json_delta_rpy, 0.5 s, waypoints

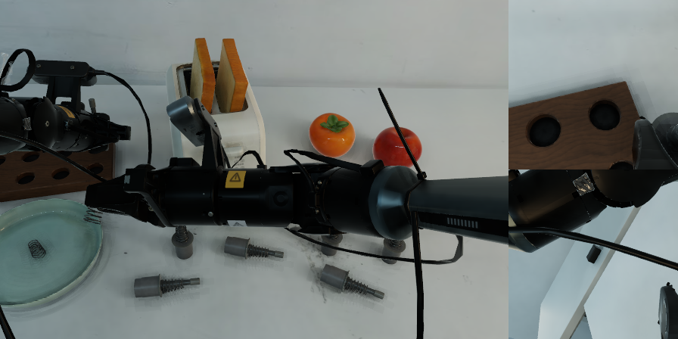R 326 176 183, 14 98 -16, 51 -22 -83, 14. L 551 262 90, 75 -4 -66, -6 -100 0, 26. Camera 19 29 507, 73 -2 -68, -1 -100 2

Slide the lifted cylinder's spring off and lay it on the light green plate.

{"right": {"position": {"x": 6.6, "y": 10.5, "z": -4.9}, "rotation": {"roll": 0.8, "pitch": 5.5, "yaw": -2.0}, "grip": 0.10}, "left": {"position": {"x": 24.6, "y": 14.5, "z": -12.9}, "rotation": {"roll": 0.0, "pitch": 1.0, "yaw": 1.2}, "grip": 0.00}}
